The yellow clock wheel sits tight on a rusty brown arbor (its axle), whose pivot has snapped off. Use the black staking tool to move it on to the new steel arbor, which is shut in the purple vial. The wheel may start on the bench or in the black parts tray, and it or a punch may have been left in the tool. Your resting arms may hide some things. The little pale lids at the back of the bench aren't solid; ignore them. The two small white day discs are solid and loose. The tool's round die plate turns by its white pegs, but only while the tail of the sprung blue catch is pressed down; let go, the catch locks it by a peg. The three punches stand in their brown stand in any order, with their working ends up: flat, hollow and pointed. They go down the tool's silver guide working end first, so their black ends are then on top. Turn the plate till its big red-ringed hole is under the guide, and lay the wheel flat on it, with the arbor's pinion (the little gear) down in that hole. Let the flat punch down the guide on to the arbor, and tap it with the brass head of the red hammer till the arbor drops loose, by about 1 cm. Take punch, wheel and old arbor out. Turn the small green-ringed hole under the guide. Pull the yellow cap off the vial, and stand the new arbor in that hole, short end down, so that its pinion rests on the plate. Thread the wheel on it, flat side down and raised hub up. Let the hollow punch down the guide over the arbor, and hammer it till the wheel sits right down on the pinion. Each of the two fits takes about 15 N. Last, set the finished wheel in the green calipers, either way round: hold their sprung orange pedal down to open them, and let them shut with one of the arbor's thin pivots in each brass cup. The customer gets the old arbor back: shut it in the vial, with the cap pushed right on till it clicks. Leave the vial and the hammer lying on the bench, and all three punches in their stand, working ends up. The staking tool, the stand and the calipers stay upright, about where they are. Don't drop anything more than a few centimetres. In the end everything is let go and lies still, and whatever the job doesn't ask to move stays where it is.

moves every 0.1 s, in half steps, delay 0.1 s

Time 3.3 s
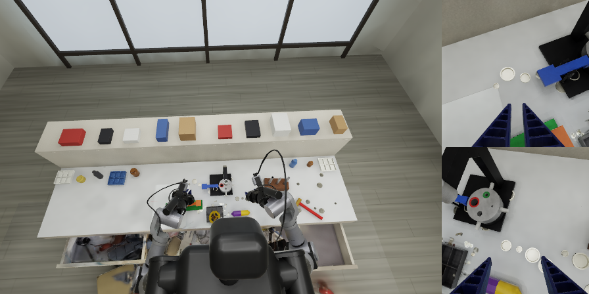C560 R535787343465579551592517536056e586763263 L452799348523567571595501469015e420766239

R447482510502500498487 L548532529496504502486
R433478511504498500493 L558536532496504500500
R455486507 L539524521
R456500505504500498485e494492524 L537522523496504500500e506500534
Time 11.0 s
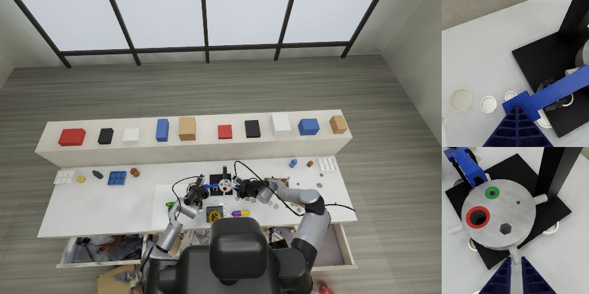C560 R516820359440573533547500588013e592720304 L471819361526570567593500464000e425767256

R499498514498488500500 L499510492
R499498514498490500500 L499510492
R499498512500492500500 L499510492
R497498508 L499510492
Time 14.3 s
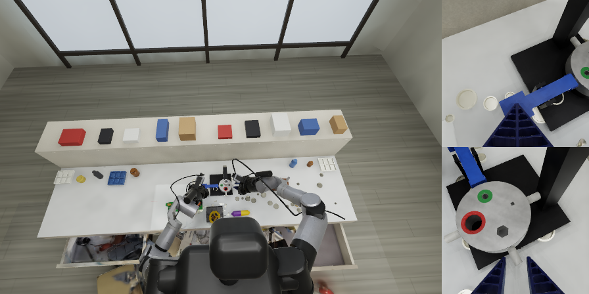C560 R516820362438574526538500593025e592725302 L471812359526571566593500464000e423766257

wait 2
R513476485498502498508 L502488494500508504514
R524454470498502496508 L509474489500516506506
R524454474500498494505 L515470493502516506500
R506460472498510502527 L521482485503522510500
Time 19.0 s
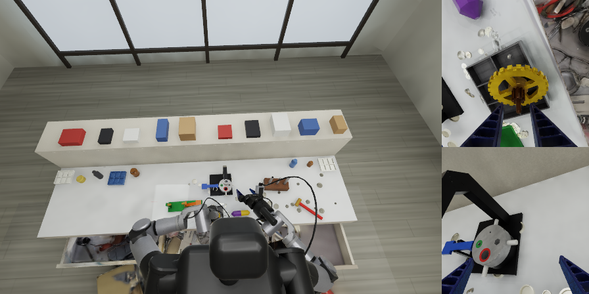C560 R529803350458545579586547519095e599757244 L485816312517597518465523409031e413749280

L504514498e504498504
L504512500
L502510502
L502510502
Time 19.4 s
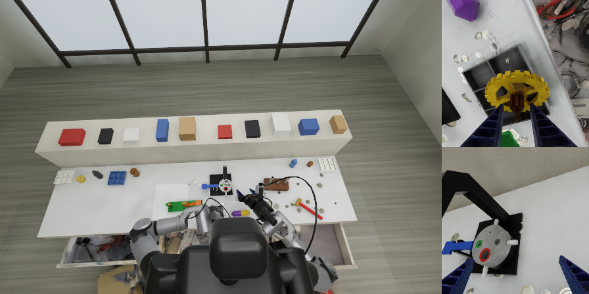C560 R529803350458545579586547519095e599757244 L486819312517597518465523409031e414750280

L504508500
L502506500
hold
hold
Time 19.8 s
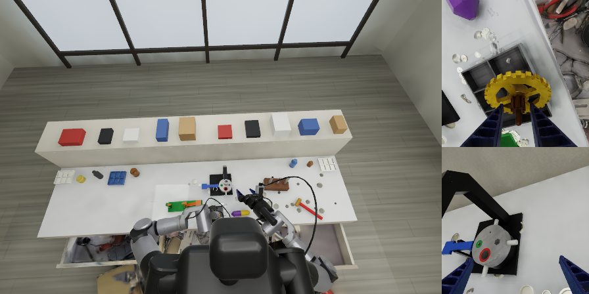C560 R529803350458545579586547519095e599757244 L486820313517597518465523409031e414750280

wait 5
L502500498500500500494
L502502496500500500494
L500502498500500500472
L500500500500500500474
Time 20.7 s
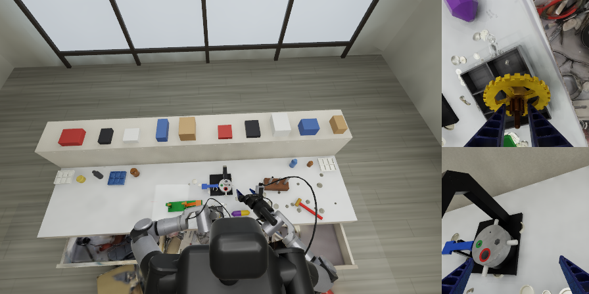C560 R529803350458545579586547519095e599757244 L486820313517597518465523409021e414750280

L500500500500500500486
L500500500500500500486
L500500500500500500485
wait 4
R483488487485502507500 L494470500
R468476476471506512500 L490442499
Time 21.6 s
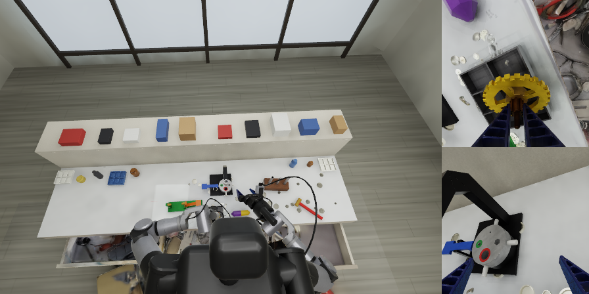C560 R529803350458547578586549517095e598757244 L486820312517597517465522409016e414750280

R457462477471506516500 L496438522509498491490
R457460479471506518500 L505450536515494479490
R461462481471508518500 L505462540518490473490
R463460483473508518500 L507468541520488469490
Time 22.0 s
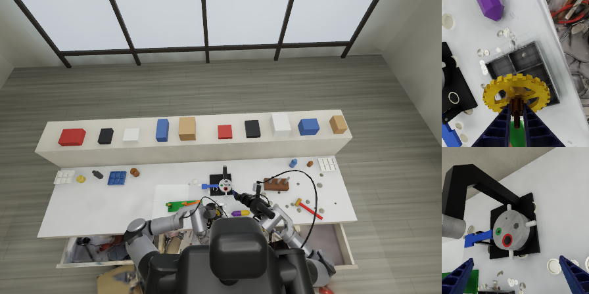C560 R521797344456559567580560500095e598758251 L486809316526593524470532410016e408747278

R465462486473506518500 L507474537520486469490
R469464488473506520500 L510474533518484469490
R473466490473504520500 L510474529518484469490
R475468490473504520500 L508474529520484471490
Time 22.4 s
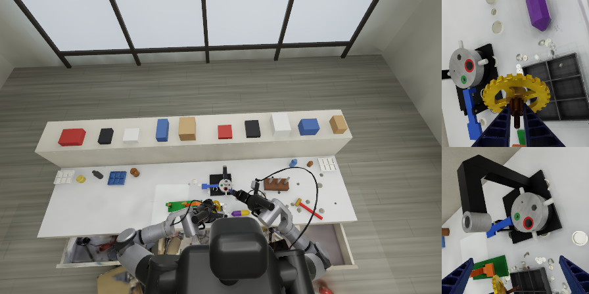C560 R514790341450566556570569481095e595759259 L488803324543580541489550414016e401747268

R480472493472504522500e484504527 L508476525518484471490
R480476493472500524500e485504521 L510474523518484471490
R486478493472500522500 L511474521520482471490
R488480493470500522500 L513474519520482471490
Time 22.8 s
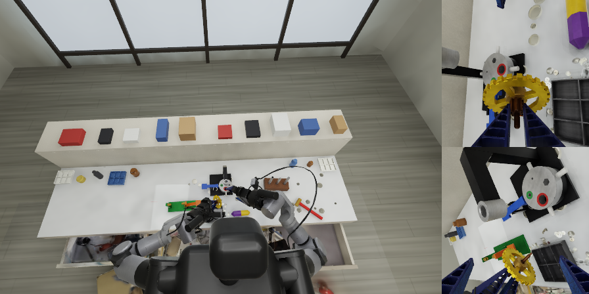C560 R510784338439568542558574465095e593759264 L491798330553562558511562422016e400751255

R490484493473500520500 L509480515518484475490
R494488496477500516500 L507482513515486479490
R494490494481498513500 L505486510513488483490
R496496498491498507500 L500492506507494490490
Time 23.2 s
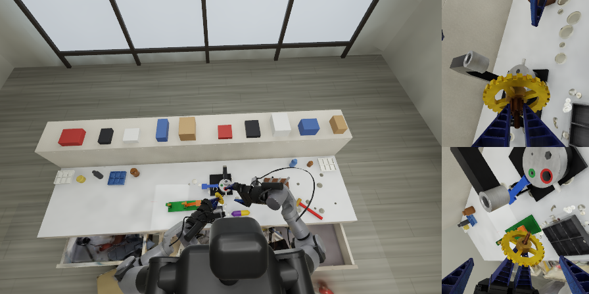C560 R508781336430566529549573452095e593758268 L493793333555544570530568433016e405757241

R496498498494500506500 L500494506505496492490
R494496496489500507500 L501488508509494491490
R496496496489498507500 L502490506509494491490
R496496496491498507500 L500492506507494492490
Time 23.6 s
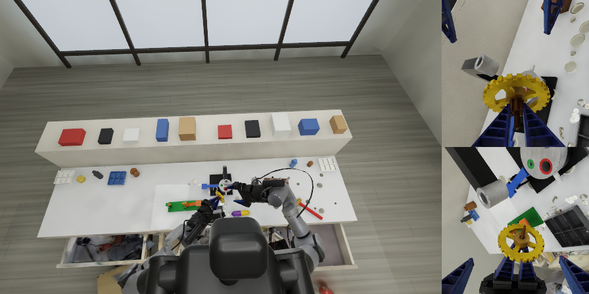C560 R508780335427564524546572448095e592757269 L494791334556537575537569438016e409760235

R496496496491498507500 L501490508507494492490
R496496496491498507500 L504490506507496492490
R496496498492500505500 L500492506504496494490
R496498498 L498496504
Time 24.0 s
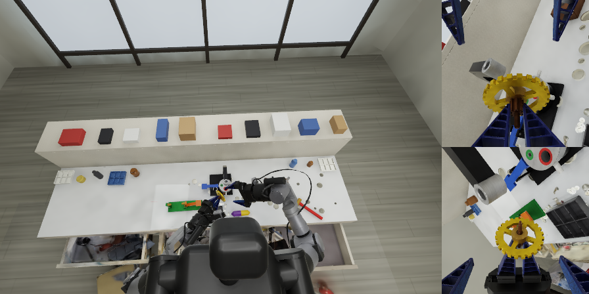C560 R507780335424562519543571444095e592757270 L495790335555531578542570442016e412762231

L498496504
L498498504
L498496504
L498496502
L498496502
L500496502
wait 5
R480518505502498498500
R461534507
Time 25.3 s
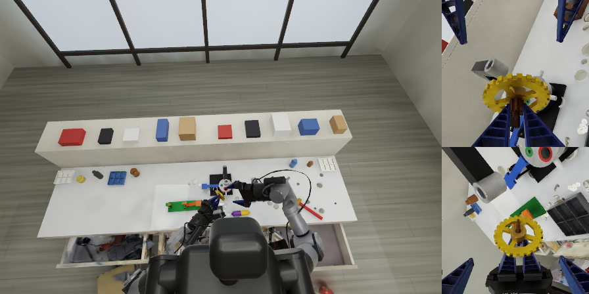C560 R506780335424562518543570443095e591758271 L495790335555530578543570443016e413762230

R468524504
R476520504
R476522506
R476520504
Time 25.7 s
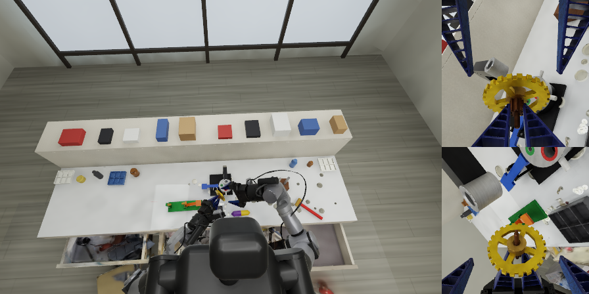C560 R500786335424562518543570443095e587759272 L495790335555530578543570443016e413762230

R482516505
R486512505
R488510505
R490506505
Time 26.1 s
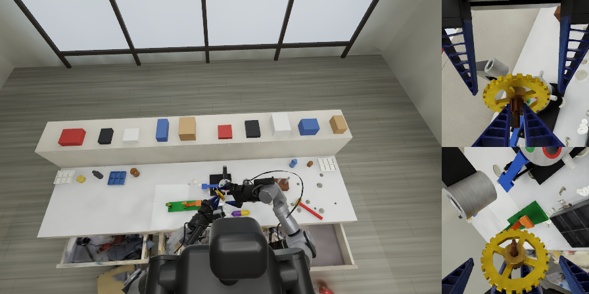C560 R496789336424562518543570443095e584761272 L495790335555530578543570443016e413762230

R490506503
R492508503
R492508503
R492506505
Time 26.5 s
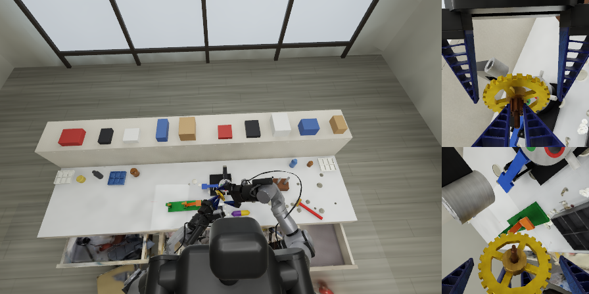C560 R494790336424562518543570443095e583761273 L495789335555530578543570443016e413762230

R494502504
hold
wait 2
R500500504502500498494
R500498504502500498494
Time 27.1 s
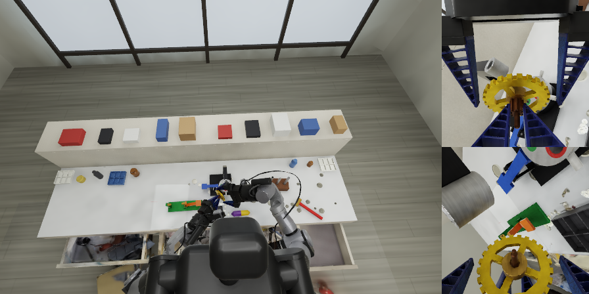C560 R493791337424562518544570444094e582761273 L495789335555530578543570443016e413762230

R500498502500500500495
hold
R500500502500500500460
R500498502500500500460
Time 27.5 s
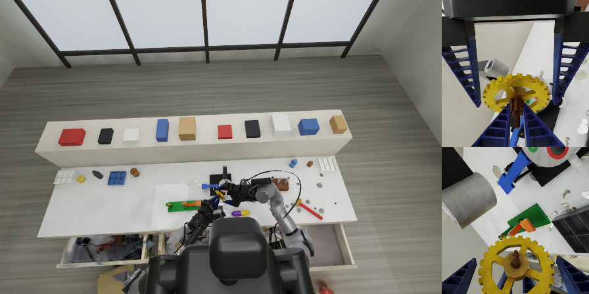C560 R493791337424562518544570444082e582761273 L495789335555530578543570443016e413762230

R500500502500500500460
R500500500500500500460
R500500500500500500460
hold
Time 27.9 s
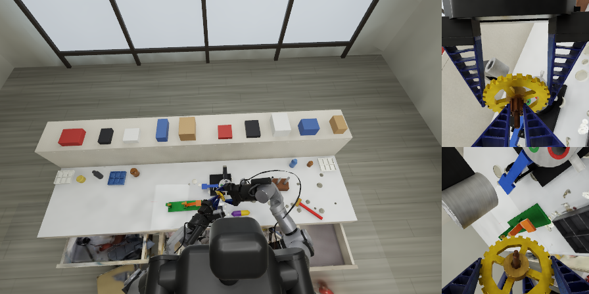C560 R493791337424562518544570444076e582761273 L494789335554530578543570443016e413762230

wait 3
L500500500500500500519
L500500500500500500519
L500500500500500500515
hold
hold
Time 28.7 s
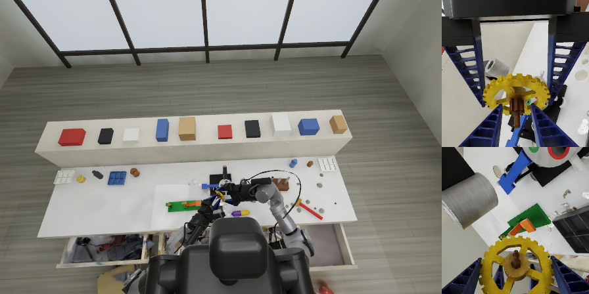C560 R493791337424562518544570444076e582761273 L495789335554530578543570443034e413762230

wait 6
R502500502515496493490 L487494479
R504498502527492486490 L473486460
R504498498531488484490 L463486451
R504502498531488484490 L463484453
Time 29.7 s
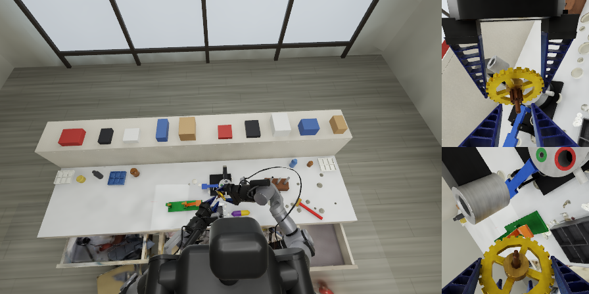C560 R494791338427565524551574455076e583761273 L491787330555529578544570443034e411759225

R508506501529488484490 L478492472
R508506501529488482490 L493500491
R510510503531488482490
R508510501531486484490
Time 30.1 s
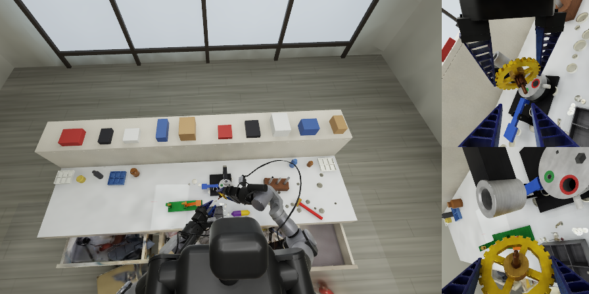C560 R496792339434567533564574477076e585760272 L488786325555529578544570443034e408755220

R514514503529486484490
R514516505529486484490
R514518505529488484490
R514518503529488484490
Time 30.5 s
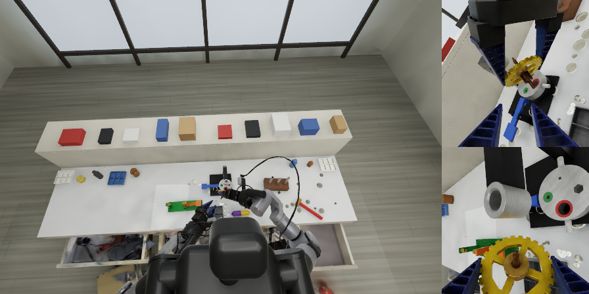C560 R499794341438566542573568501076e588760269 L488786325555530578544570443034e408755220

R514520503529488484490
R514522505529488484490
R514520503529488484490
R514520503529488484490
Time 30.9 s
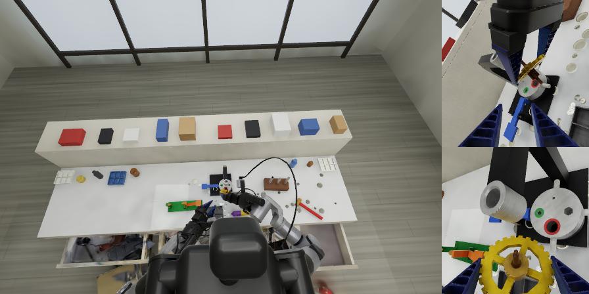C560 R502798343442563552580555522076e591760265 L488786325555530578544570443034e408755220

R512520503529488484490
R514522503531490484490e500508464
R512522503529490482490e497510462
R510522501527490484490
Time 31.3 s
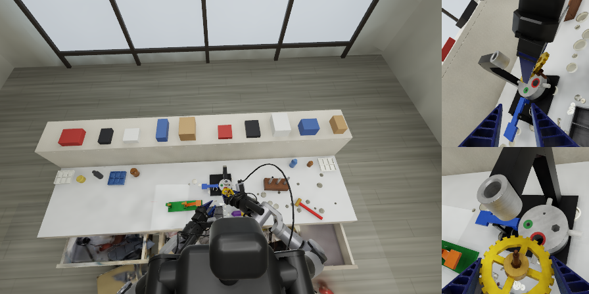C560 R505802345445556562584537540076e592761259 L488786325555530578544570443034e408755220

R508516503531492484490
R510520501529492482490
R504518498527492484490
R506516500529494482490
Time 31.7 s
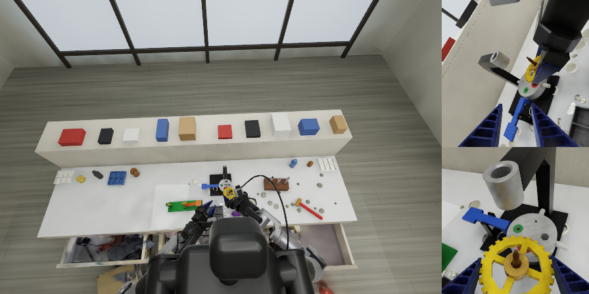C560 R507804346448548571584515552076e590762252 L488786325555530578544570443034e408755220

R493514512523496488490
R482510523513498493490
R487502519506498496490
R487498517
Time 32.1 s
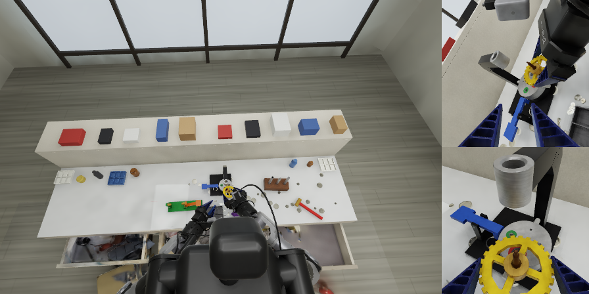C560 R506807350450542576584500555076e586765250 L488786325555530578543570443034e408755220

R487500519
R485498517
R487502513
R489502511
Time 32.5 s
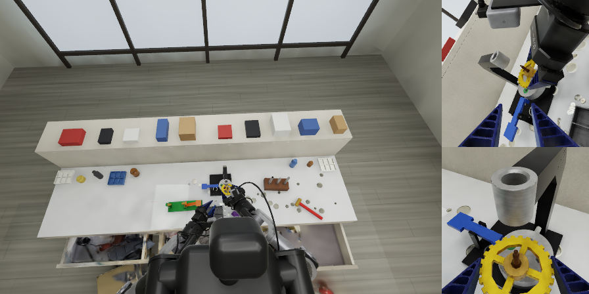C560 R504806353450541576583500555076e584765253 L488786325555530578543570443034e408755220

R491500507
R491500507
R491500507
R491500507
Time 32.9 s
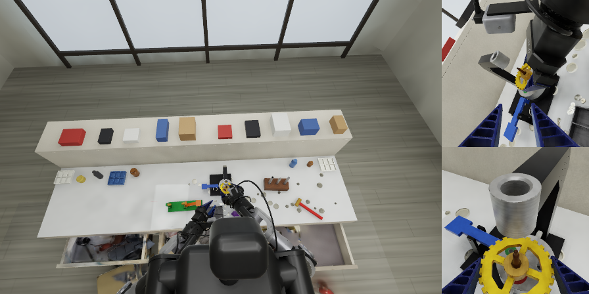C560 R502807356450541576583500555076e583766255 L488786325555530578543570443034e408755220

R494500506
R494500502
hold
hold
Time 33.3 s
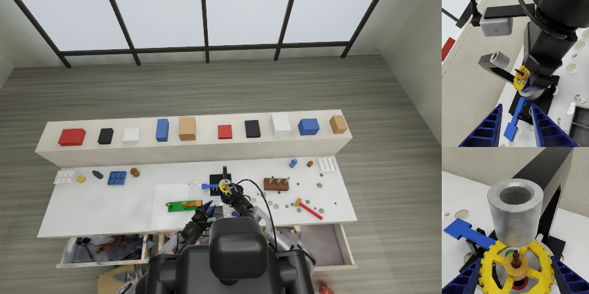C560 R501807357450541576583500555076e582766256 L488786325555530578543570443034e408755220

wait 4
R504506500
R506512502
R504518500
R504518500
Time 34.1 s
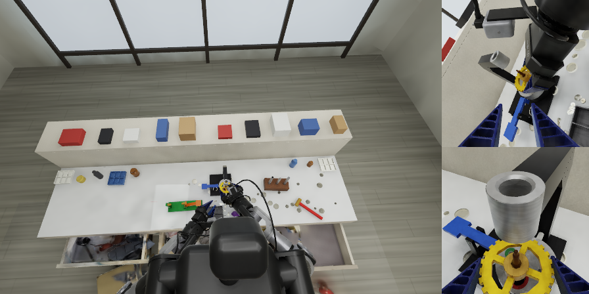C560 R501808357450541576583500556076e582766256 L488786325555530578543570443034e408755220

R502516500
R502510498
R500504498
R500504498
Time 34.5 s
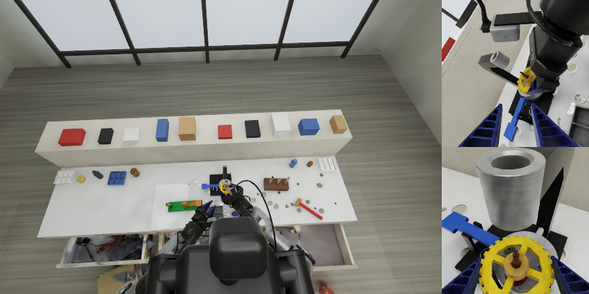C560 R502811357450541576583500556076e581766256 L488786325554530578543570443034e408755220

R500504500
R502506500
R500506500
R500506500
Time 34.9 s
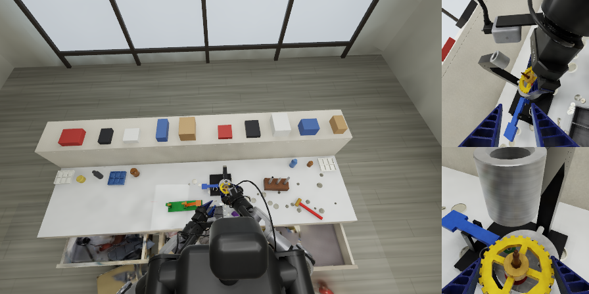C560 R502812357450541576583500555076e581766256 L488786325554530578543570443034e408755220

R500508498
R502510498
R502506498
R502504500
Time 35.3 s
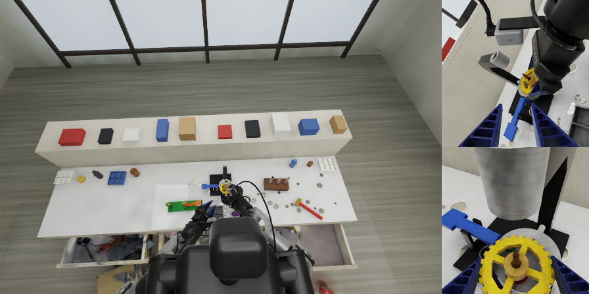C560 R501813357449541576583500556076e580767256 L488786325554530578543570443034e408755220

hold
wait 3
R502506500
R500510500
R500512500
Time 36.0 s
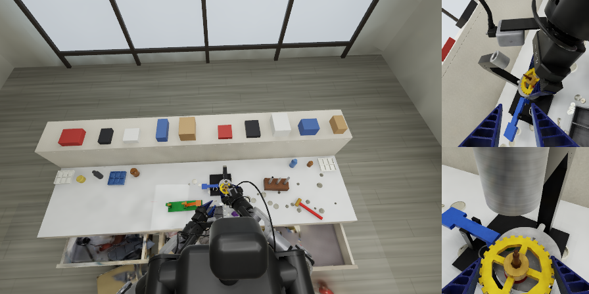C560 R502814357450541576583499556076e580767256 L488786325554530578543570443034e408755220

R500510502
R500506502
hold
hold
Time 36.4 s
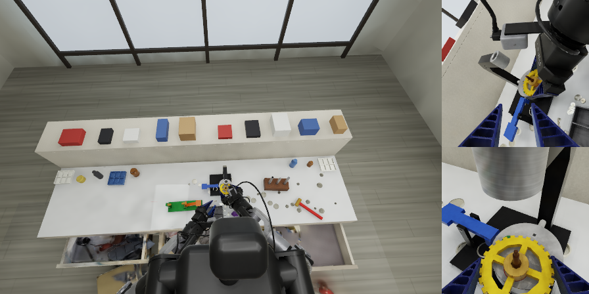C560 R502816357450541576583500556076e579767256 L488786325554530578543570443034e408755220

hold
R500498500500500498515
R500498500500500498515
R498498500500500500512
